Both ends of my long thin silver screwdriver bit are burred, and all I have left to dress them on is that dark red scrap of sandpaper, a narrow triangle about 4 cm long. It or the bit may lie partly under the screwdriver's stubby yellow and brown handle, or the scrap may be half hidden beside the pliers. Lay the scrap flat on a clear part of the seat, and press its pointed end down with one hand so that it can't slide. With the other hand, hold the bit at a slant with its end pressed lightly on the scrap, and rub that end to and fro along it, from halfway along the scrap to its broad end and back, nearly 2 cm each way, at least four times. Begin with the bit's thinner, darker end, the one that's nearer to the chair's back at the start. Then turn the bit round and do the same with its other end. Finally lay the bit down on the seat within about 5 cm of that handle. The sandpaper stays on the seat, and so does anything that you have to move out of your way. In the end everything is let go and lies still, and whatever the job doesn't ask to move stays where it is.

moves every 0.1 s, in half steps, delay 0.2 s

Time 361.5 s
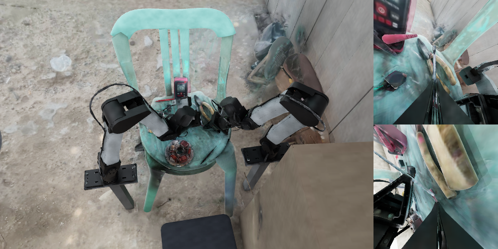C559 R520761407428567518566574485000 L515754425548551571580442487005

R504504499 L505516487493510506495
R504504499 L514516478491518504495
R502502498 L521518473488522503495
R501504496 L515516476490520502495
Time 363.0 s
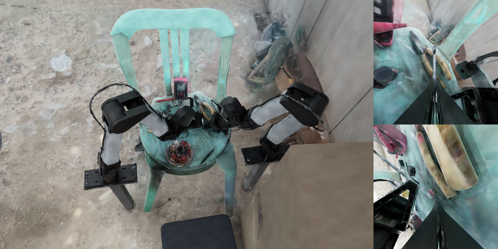C559 R520761407429568518566574485000 L519755422556552565577439483005

L491506504501498506495
L491504504501498506495
L491506504501498506495
L491506504501498506495
L491506504501498506495
L491506504501498506495
L491506504501498506495
L491504504501498506495
L491504504501498506495
L491506504501498506495
L491506504
L493506504
L491506504
L491506504
L491506504
L493504504
L491506504
L462512478492514537495
L432518454483528569495
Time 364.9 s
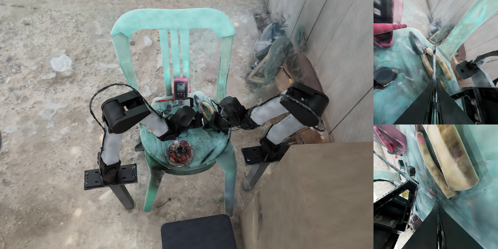C559 R520761407429568518566573485000 L518754422555552565578440482005

R484470512509500512500 L407510441478546591495
R466438524516500525500 L400504437473558596495
R489434513506502517500 L393492434467566591495
R510434498496504509500 L382486424464570586495
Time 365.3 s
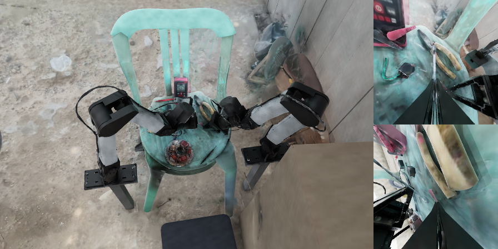C559 R520761407429568519566574485000 L509754418543572554590467473005

R487402507503500514500 L370484406460570579495
R458380516513496520500 L366482395459570571495
R456408516510494516500 L374478395460564558495
R467440509507496515500 L385474401464558547495
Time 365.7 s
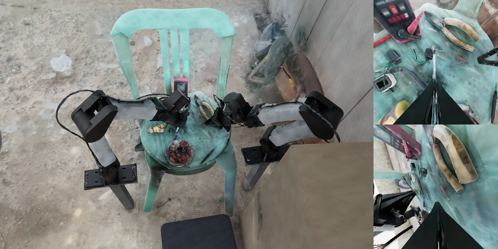C559 R519747409426563522562578487000 L489752408521593529584498445005

R482470502504496509500 L412478417471546533495
R484474502505496511500 L432482433476538522495
R480470502507496513500 L454498451480524513495
R479466505507496515500 L464514459483514508495
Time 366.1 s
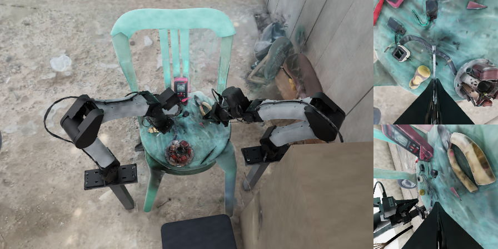C559 R518746409426564522563577487000 L476751398507599514570505428005

R479466505507496515500 L476514466487508505495
R479466505507496515500 L484506475490504502495
R477464505507496515500 L495494485493502497495
R477464505508496517500 L497492486495500497495
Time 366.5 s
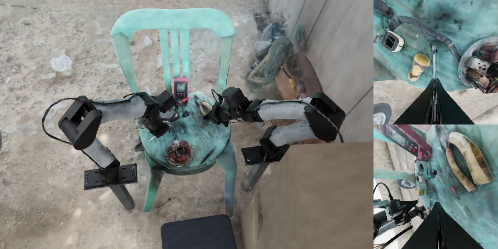C559 R519746409427564522563576486000 L473753395504599510566505425005

R477464505508496517500 L497492486495500497495
R477462505508496517500 L499492486
R477464505508496517500 L499492486
R477462505508496517500 L499492486
R477462505508496517500 L499492486
R477464505508496517500 L499492486
R477464505508496517500 L497492488
R477462505508496517500 L498494490
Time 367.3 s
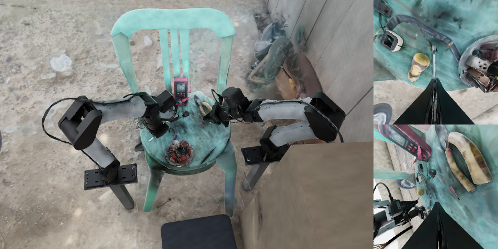C559 R519746409427565522563576486000 L473753395505599509566504425005

R477462505508496517500 L498498492
R477464505508496517500 L499500494
R477464505508496517500 L499500496
R477462505508496517500 L499500496
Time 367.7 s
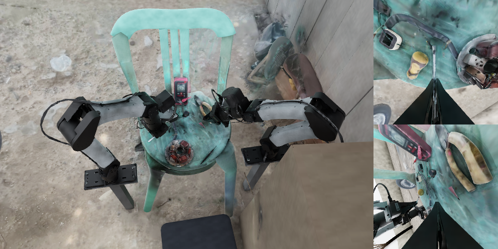C559 R519746409427565522563576486000 L473753394505600508566502425005

R477464505508496517500 L499500496
R477462505508496517500 L499500496
R477464505508496517500 L497500497
R477464505508496517500
R477462505508496517500
R477462505508496517500
R477464505508496517500
R477462505508496517500
R477464505508496517500
R477462505508496517500 L500506500
R477464505508496517500 L500512500498498500495
R477462505508496517500 L500516500
R477462505508496517500 L502518502
R477464505508496517500 L503522503500496500495
R477464505508496517500 L505524505
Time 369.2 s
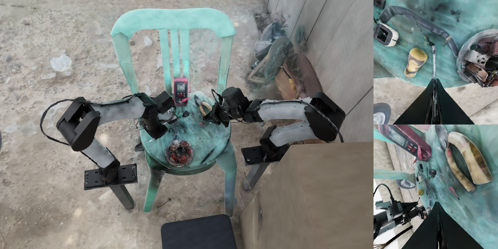C559 R519746409427565522563576486000 L471754392504600506566502425005

R477462505508496517500 L506524507
R477462505508496517500 L508526506
R477464505508496517500 L506522507
R477462505508496517500 L508524506
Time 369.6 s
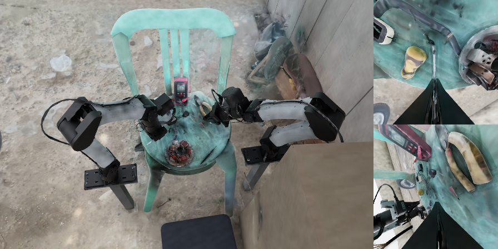C559 R519746409427565522563576486000 L471757392504600506566502425005

R477462505508496517500 L508524506
R477464505508496517500 L506522507
R477462505508496517500 L506522507
R477462505508496517500 L508522506
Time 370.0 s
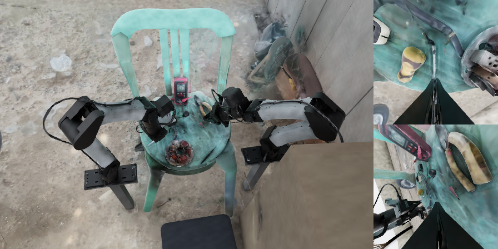C559 R519746409427565522563576486000 L471759392504600506566502425005

R477464505508496517500 L506524507
R477462505508496517500 L506524507
R477464505508496517500 L506524507
R477462505508496517500 L506524507
